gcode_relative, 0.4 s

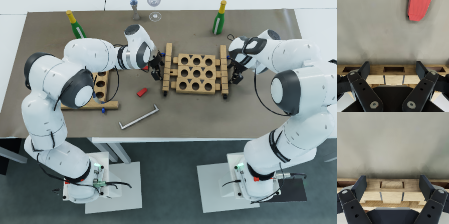R 461 -318 10, 3 34 -94, -100 5 -2, 87. L 484 27 11, -3 -34 -94, 100 -8 0, 87. Camera -228 -16 1160, 39 1 -92, -1 -100 -2

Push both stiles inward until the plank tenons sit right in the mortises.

T1 G91 G1 X0.6 Y11.1 Z-0.2 A0.0 B-0.1 C0.0 S87.2
T2 G91 G1 X-0.7 Y-10.7 Z0.1 A0.3 B0.0 C0.0 S87.2
